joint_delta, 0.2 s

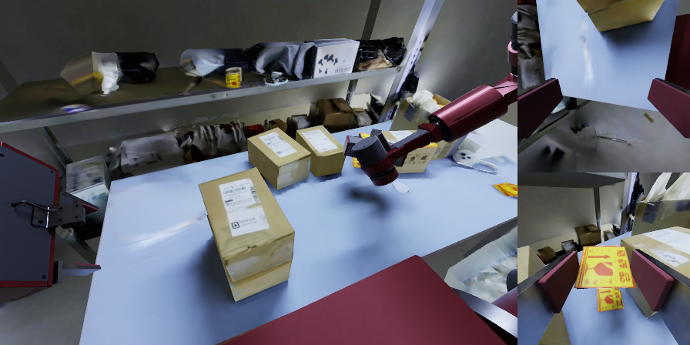R joints 16 53 -45 -116 24 100 134, 555 -609 130, 75 -61 -26, -64 -77 -2, 52. L joints -85 80 61 -129 11 -30 -122, 367 157 249, 30 -25 -92, -95 -1 -31, 92. Torso joints 387. Base. Head -22 42. Camera 90 -22 556, 69 -27 -67, -37 -93 0

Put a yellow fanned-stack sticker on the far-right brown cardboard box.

R501508508506510489490496 L500500500500500500500499 B500500500 E500500
